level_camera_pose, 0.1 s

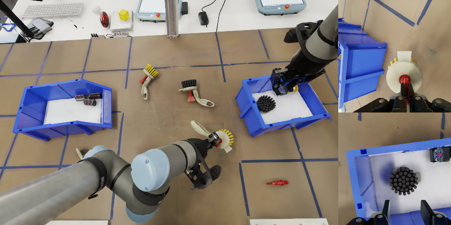R 352 491 305, 2 100 1, 100 -2 5, 45. L 121 569 138, 61 71 35, -60 70 -39, 5. Camera 687, -5 91 41, 100 6 0
R588623326502600501600498505045 L530642284561571535440570461005

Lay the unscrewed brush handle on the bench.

R577616320501600500597499476045 L526641294555578530417556507000
